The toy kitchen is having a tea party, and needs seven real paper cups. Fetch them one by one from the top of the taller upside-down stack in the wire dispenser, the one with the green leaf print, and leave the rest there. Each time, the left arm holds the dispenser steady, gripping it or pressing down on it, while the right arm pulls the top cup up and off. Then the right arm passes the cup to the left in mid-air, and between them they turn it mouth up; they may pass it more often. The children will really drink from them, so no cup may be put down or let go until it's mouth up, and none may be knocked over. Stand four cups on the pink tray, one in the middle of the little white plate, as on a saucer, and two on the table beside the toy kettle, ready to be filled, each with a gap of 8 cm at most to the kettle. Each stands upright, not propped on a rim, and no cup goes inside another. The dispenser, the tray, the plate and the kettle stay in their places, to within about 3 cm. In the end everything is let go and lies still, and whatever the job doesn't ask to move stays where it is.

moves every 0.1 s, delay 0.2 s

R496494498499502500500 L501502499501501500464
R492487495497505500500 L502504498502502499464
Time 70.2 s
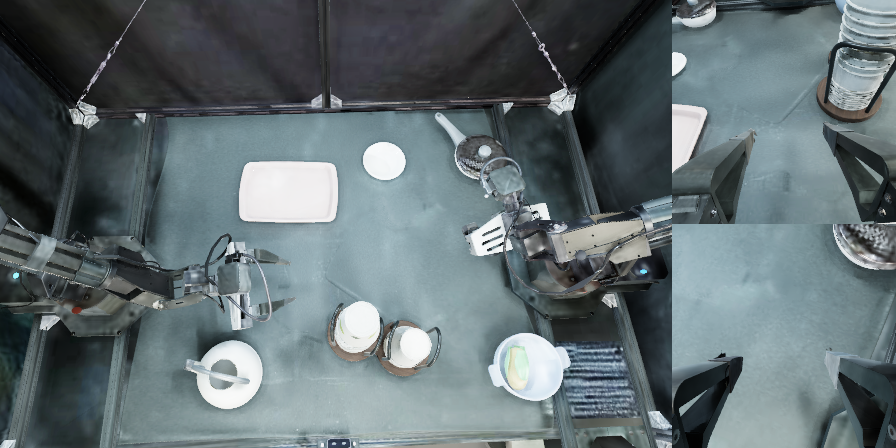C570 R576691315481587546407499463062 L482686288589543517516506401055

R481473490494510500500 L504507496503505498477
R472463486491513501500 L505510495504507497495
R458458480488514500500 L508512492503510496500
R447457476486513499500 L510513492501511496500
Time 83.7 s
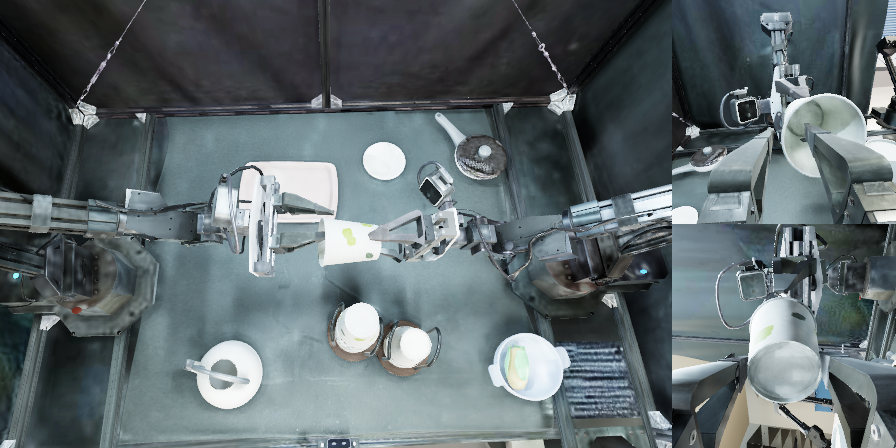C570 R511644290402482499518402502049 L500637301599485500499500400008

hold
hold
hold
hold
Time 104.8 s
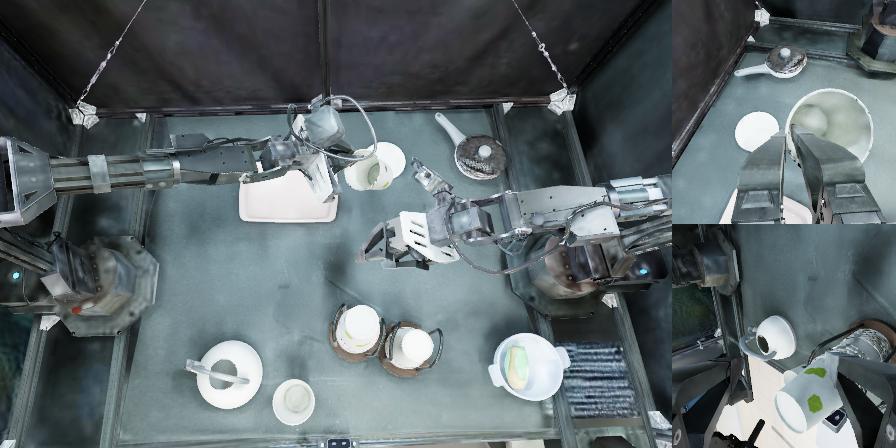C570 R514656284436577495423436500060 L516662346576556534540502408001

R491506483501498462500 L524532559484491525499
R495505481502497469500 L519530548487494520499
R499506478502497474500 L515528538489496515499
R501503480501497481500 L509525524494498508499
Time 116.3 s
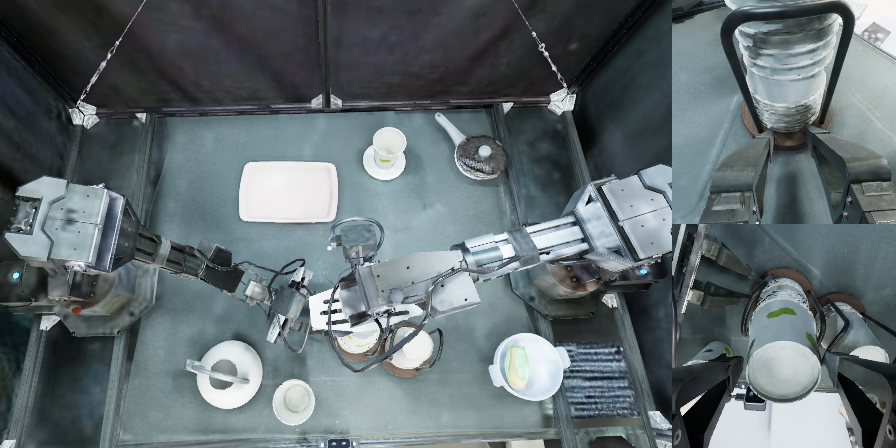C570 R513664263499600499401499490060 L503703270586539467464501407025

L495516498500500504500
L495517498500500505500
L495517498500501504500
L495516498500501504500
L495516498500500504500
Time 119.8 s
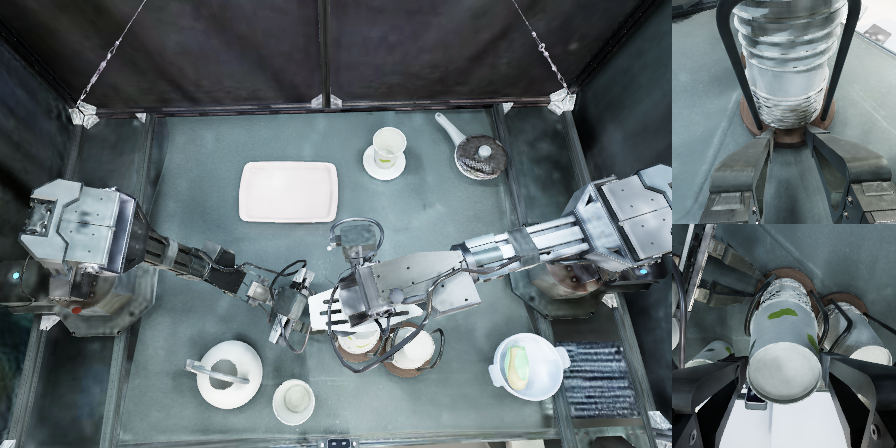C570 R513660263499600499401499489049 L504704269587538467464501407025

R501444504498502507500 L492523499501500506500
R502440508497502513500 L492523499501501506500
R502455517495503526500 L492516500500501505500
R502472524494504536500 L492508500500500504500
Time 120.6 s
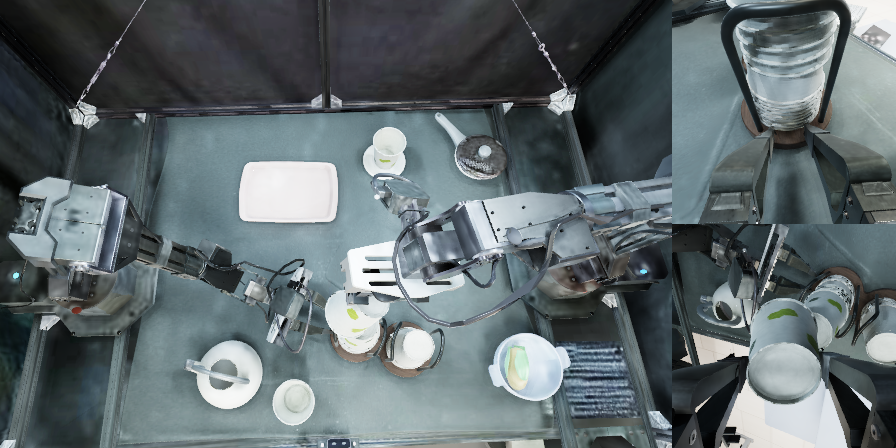C570 R513640270450586489414449496049 L503698270588535467465501406025

R501508526499504539500 L481447530493491490500
R501508526500504538500 L480447532494490489500
R501507524502504536500 L481448532494490489500
R501507523503504535500 L481449531495490489500
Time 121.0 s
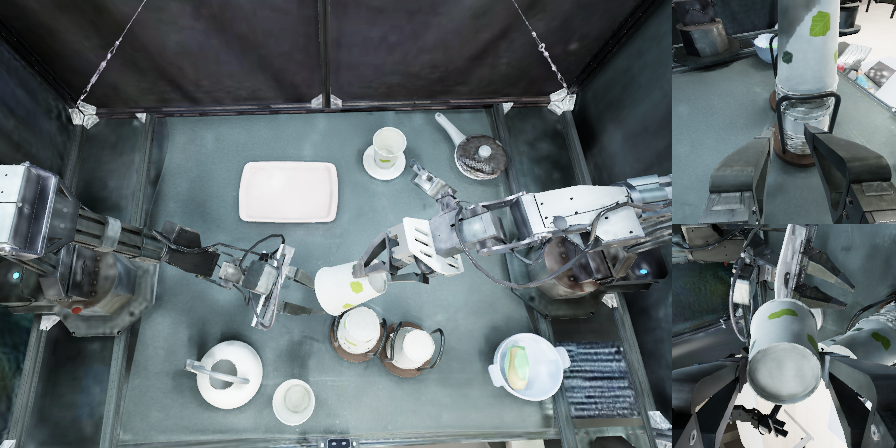C570 R512641278415552489447415504049 L497676279595518474474501403025

R502506520503503533500 L482450532496490489500
R502506520503504531500 L484452532496490489500
R502507518502505527500 L488458530497490490500
R502507517502505523500 L492462529497491491500
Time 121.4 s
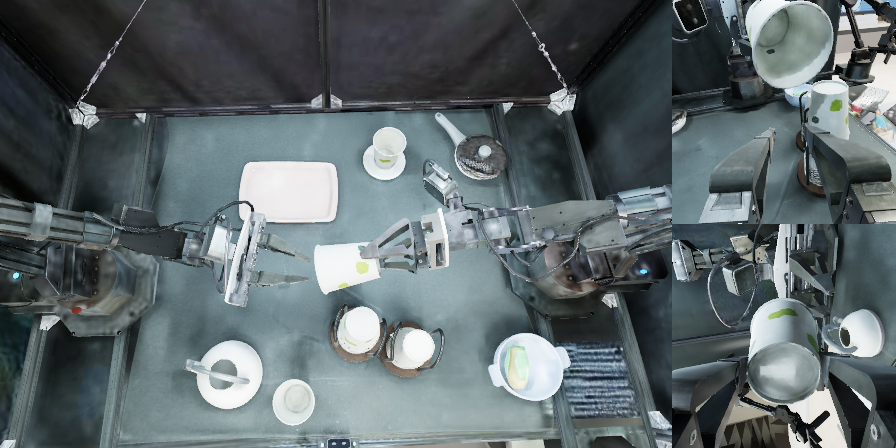C570 R511642284401513492487401505049 L489652290599498485485501401025

R502508515502504518500 L503471524497492493500
R502508513503504514500 L513476523497493494500
R502507511503503510500 L527492514498496498500
R502507509502503506500 L535505508
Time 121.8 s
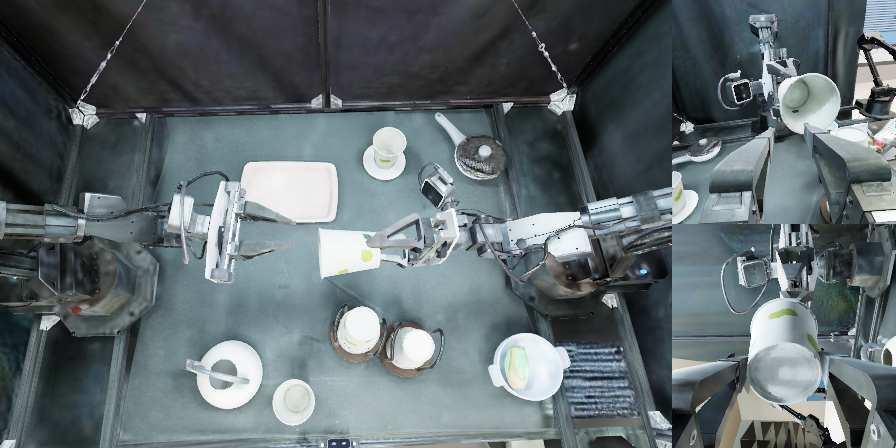C570 R511642288401487496512401505049 L487636298598483495495500400025

R501508508501502503500 L536516504499499503500
R501508507 L532518500499500504500
R501508506 L525518498499500504500
R501508506 L521518498499500504500
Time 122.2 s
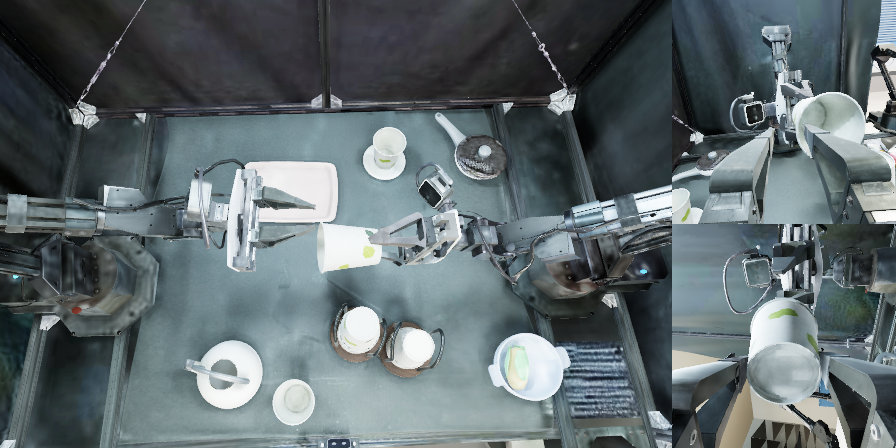C570 R511642289402480497520402504049 L495634301598481498498501400025

R501508505 L515517498499501504500
R501508505 L511517498499501504500
R501508505 L509516498499501504500
R501508505 L508515499499501504500
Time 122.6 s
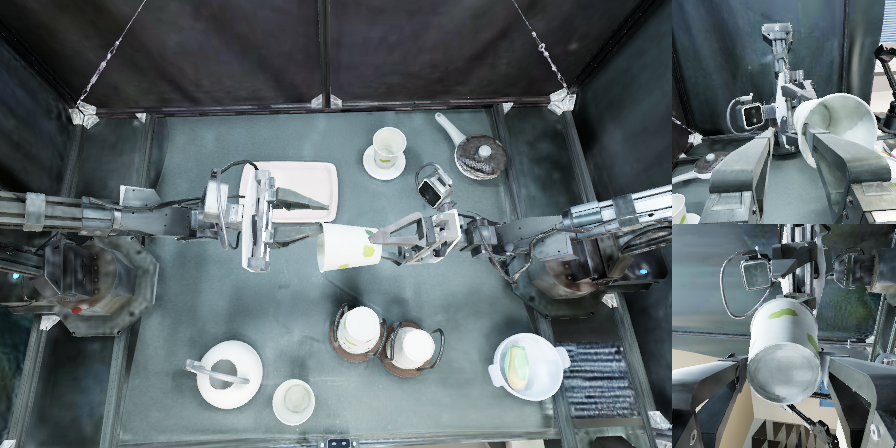C570 R511642289402480497520402504049 L498634301598481498498501400025

R501508505 L508516499499501504500
R501508505 L508516499499500504500
R501508505 L508515499499500504500
R502507505 L508516499498500504500
R502507505 L508515498499501504500
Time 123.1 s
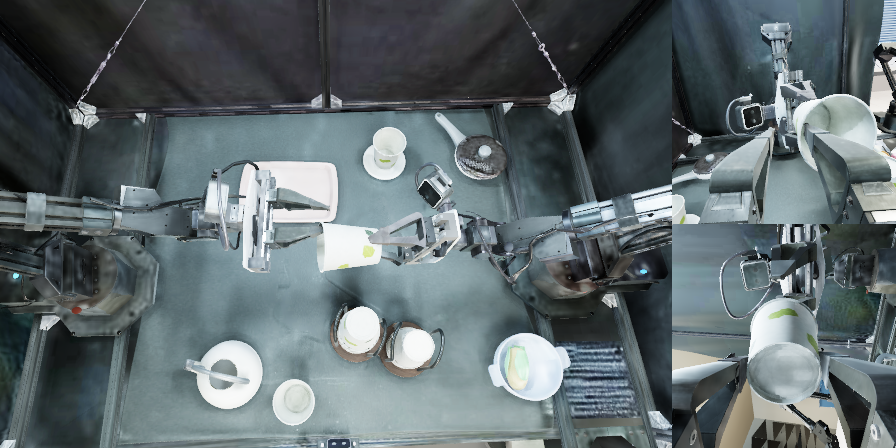C570 R511642289402480497520402504049 L499634301598481498498501400025

R501506505 L508515498499501503500
R500505504 L508515498499501503500
R500505504 L508516499499501504500
R501504504 L508515499499500504500
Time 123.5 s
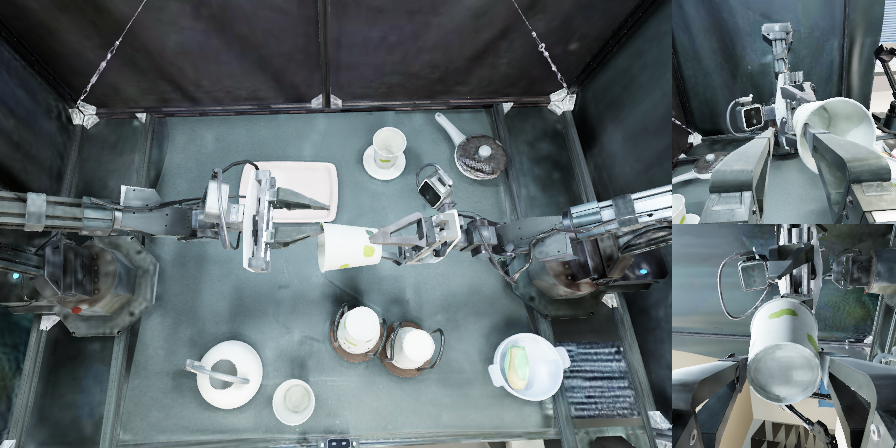C570 R511643289402481497519402504049 L499634301598481498498501400025

R501504504 L507516499499500504500
R501504504 L508515499499501504500
R501504504 L507515499499501504500
R501504504 L507516498499501504500
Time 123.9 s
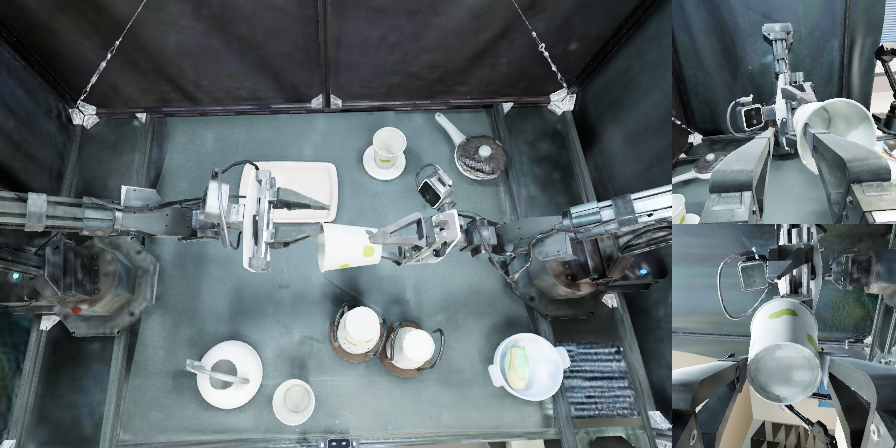C570 R511643289402481497519402504049 L499634301598481498498500400025

R500504504 L507515499499500504500
R500502502 L507515499499500504500
L507516499499500504500
L507516499499501504500
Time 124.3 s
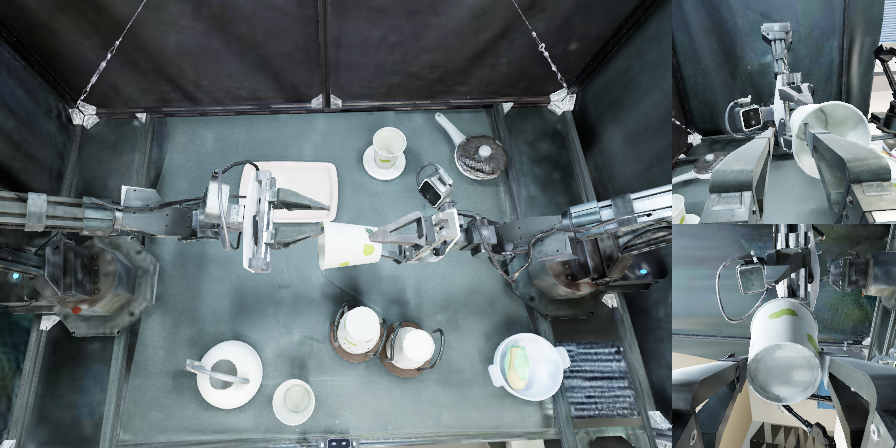C570 R511643290402481498519402503049 L499635301598481498498500400025

L508515498499501504500
L507515498499501503500
L507515499499501503500
L507515499499501504500
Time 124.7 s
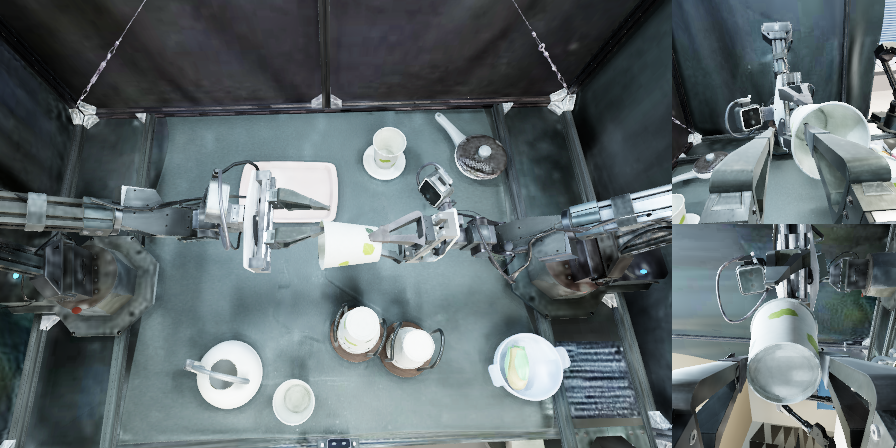C570 R511643290402481498519402503049 L499635301598481498498501400025

L507516499499500504500
L507515497499499504500
L507514496499499504500
L506514495499500504500
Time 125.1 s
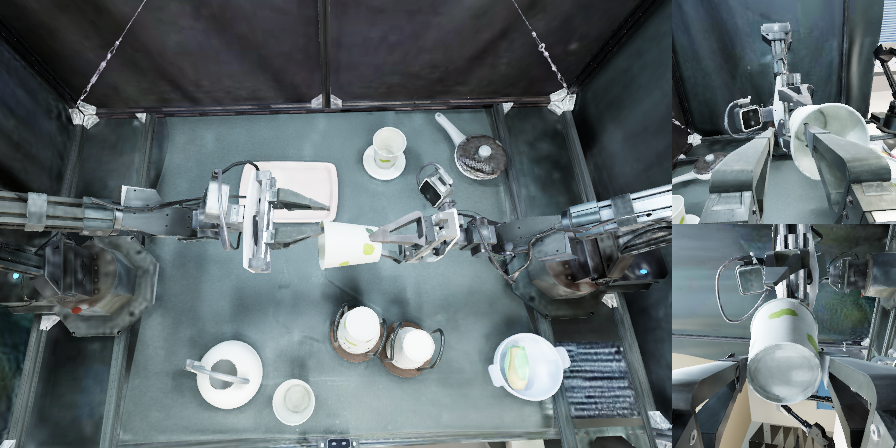C570 R511644290402481498519402503049 L499634302598481499499501400025

L506514496499500504500
L506513498499500503500
L506513498499501503500
L505513498499501503500
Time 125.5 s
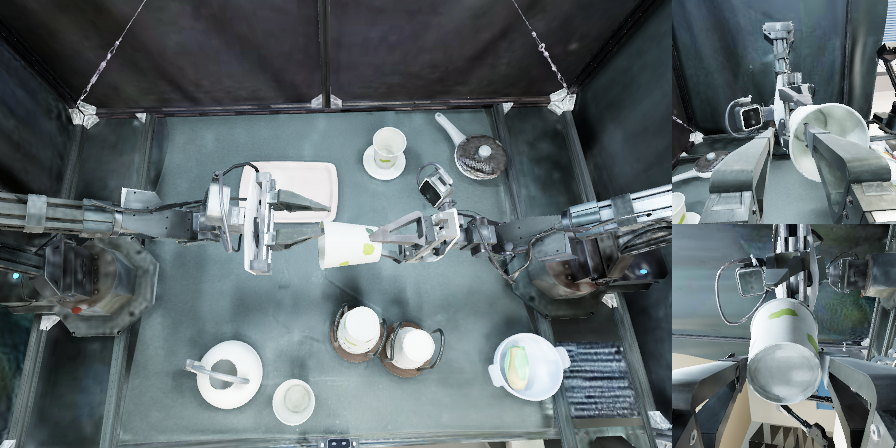C570 R511644290402481498519402503049 L499635301598481500500500400025

L506513497499501503500
L506513497499501504500
L505514498499501504500
L506514499499500504500
L506513498499500503500
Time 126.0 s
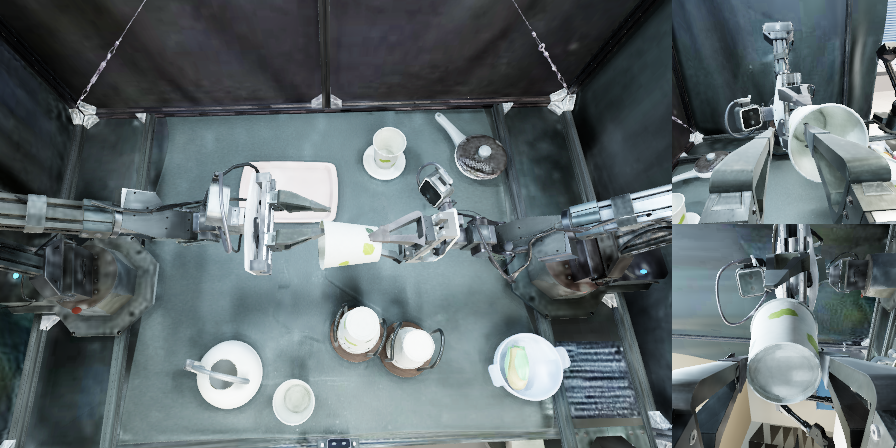C570 R511644290402481498519402503049 L499635301598482499499501400025

L506514498499501503500
L506514497499501503500
L505514498499501504500
L506515498499501504500
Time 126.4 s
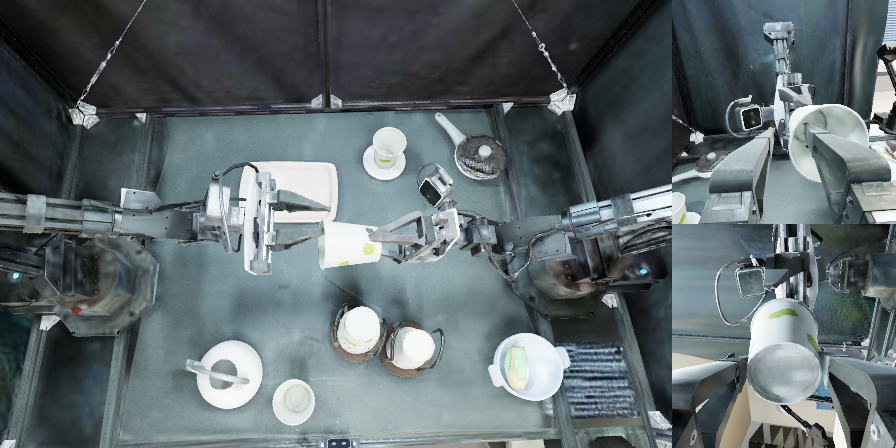C570 R511644290402481498519402503049 L499634301598481500500500400025

L506514498499501504500
L506514498499501503500
L506514498499501503500
L506514498499501504500
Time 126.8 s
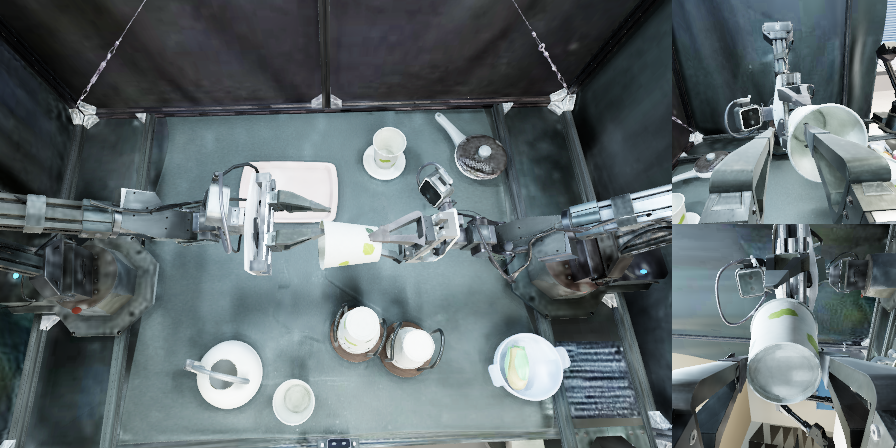C570 R511644290402481498519402503049 L499634301598481499499501400025

L506515498499500504500
L506515499499500504500
L506513499499501503500
L506514498499501504500
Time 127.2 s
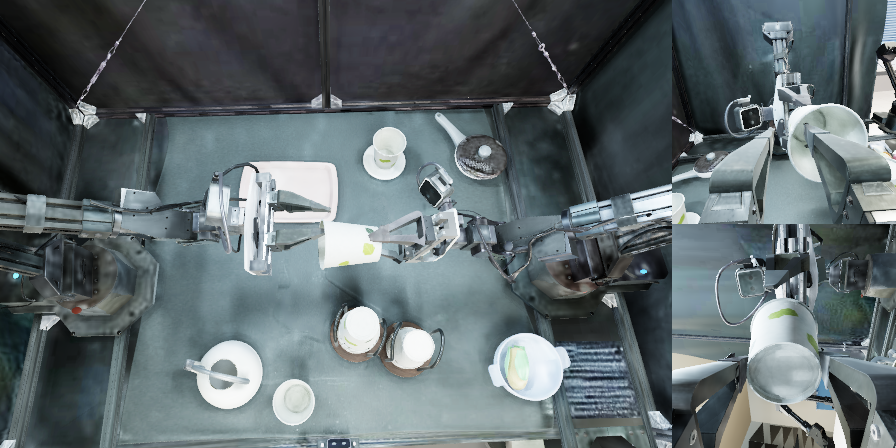C570 R511644290402481498519402503049 L499634301598481500500500400025

L506514498499501503500
L506514498499500503500
L506514498499500503500
L506515499499501504475
